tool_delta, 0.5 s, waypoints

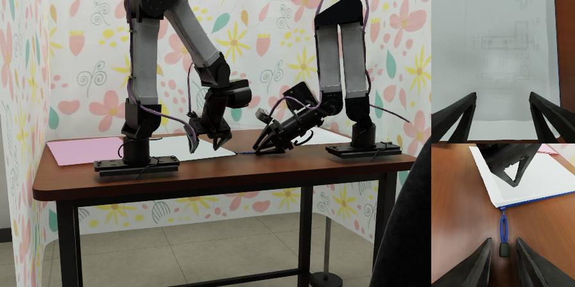R 123 283 1299, -84 55 5, -8 -21 98, 31. L -34 278 1293, -22 87 45, 89 -1 45, 69. Camera 299, 0 20 98, 100 0 0

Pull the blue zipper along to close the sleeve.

R498498498501498500484 L491496504501496502501
